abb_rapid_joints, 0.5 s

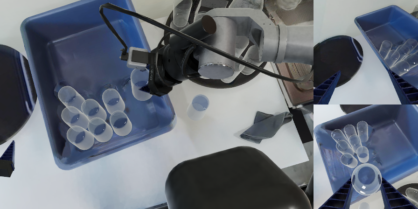R joints 69 -158 -94 -106 -111 46 -94, 404 24 253, 19 57 -80, 95 -32 0, 52. L joints 47 66 59 -123 108 50 117, 339 422 268, 77 -29 -58, -36 -93 -2, 103. Camera 130 58 1013, 25 -7 -97, -26 -97 0
T_ROB_R: MoveAbsJ [69.3,-158.1,-94.0,-106.0,-110.8,46.5,-94.3], vmax, fine, tool0;
T_ROB_R: g_MoveTo 51.6;
T_ROB_L: MoveAbsJ [46.7,65.9,59.4,-123.0,108.1,49.9,117.4], vmax, fine, tool0;
T_ROB_L: g_MoveTo 103.4;

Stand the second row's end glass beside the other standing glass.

T_ROB_R: MoveAbsJ [70.6,-143.2,-94.0,-122.4,-110.4,45.1,-95.1], vmax, fine, tool0;
T_ROB_R: g_MoveTo 40.9;
